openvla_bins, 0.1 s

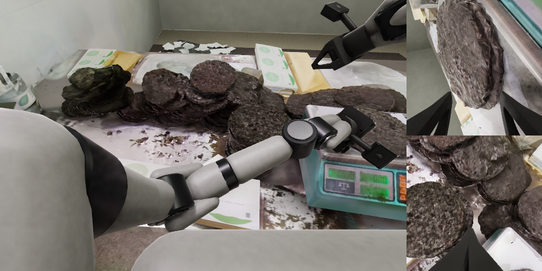R 305 -190 543, -37 16 91, 82 -41 40, 0. L 404 -5 538, 77 11 63, -49 75 46, 50. Base. Camera 628, 0 -70 -72

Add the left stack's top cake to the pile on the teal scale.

128 128 128 128 128 128 0 120 128 119 128 128 128 141 128 128 128
